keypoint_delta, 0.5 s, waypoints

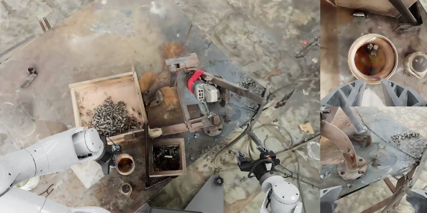R 371 1100 248, -16 59 79, 98 4 18, 79. L -162 1153 217, 30 95 -5, 16 -11 -98, 18. Camera 1267, 2 93 37, 100 -2 0

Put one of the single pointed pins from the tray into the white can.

L417505619417519529442504538
